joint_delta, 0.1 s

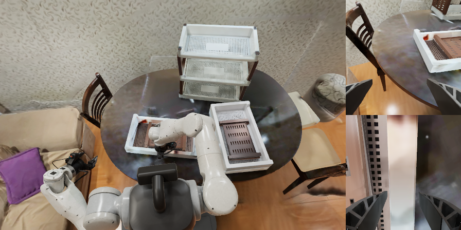R joints 8 -91 -54 -77 -84 -39 -15, 396 8 37, 0 0 -100, -98 21 0, 45. L joints 103 -73 -140 -113 17 37 -83, 347 401 199, 74 -33 -59, -39 -92 3, 80. Camera -152 -41 1256, 56 -4 -82, -10 -99 -2

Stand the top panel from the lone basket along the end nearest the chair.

R501500501499501498501501
